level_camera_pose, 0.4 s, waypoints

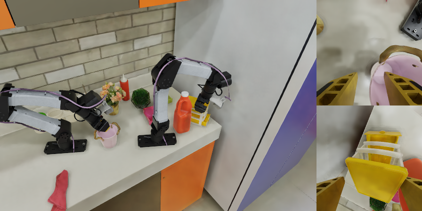R 246 717 910, -6 93 36, -43 30 -85, 94. L -269 766 777, 46 85 24, 63 -13 -76, 46. Camera 848, 0 63 78, 100 -1 0
R561679478494593536457530415094 L433691444546585524563487424046

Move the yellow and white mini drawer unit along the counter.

R562685480483598513455504411094 L433692445546585525564487424046
